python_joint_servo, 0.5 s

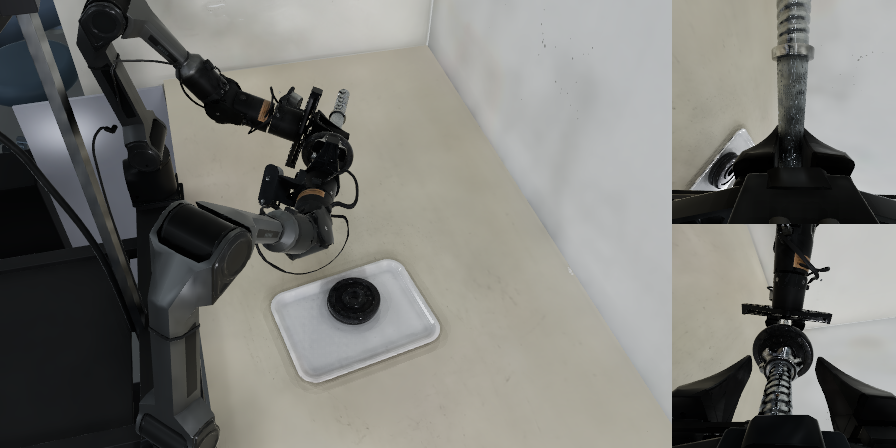R joints 44 104 -54 -41 -41 -48, 299 106 221, 35 91 -22, 30 12 95, 84. L joints -12 81 -20 17 -40 -111, 347 189 193, 88 -37 -31, 36 6 93, 22. Camera 98 -745 994, 17 66 -73, 97 -25 0
right.servo_j([0.769, 1.806, -0.946, -0.719, -0.721, -0.829])
right.gripper.move(0.084)
left.servo_j([-0.202, 1.412, -0.349, 0.289, -0.694, -1.939])
left.gripper.move(0.022)

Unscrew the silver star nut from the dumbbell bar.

right.servo_j([0.759, 1.822, -0.945, -0.730, -0.752, 0.421])
left.servo_j([-0.199, 1.414, -0.351, 0.288, -0.686, -1.955])
left.gripper.move(0.000)
